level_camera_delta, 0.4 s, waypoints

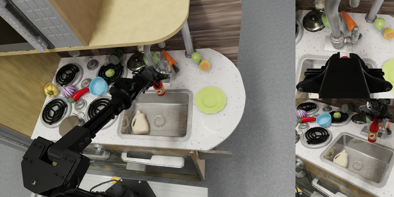R -139 564 394, 4 77 64, 100 1 -7, 16. Camera 702, -24 84 48, 96 27 0

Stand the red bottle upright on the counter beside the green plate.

R593516540500523500484
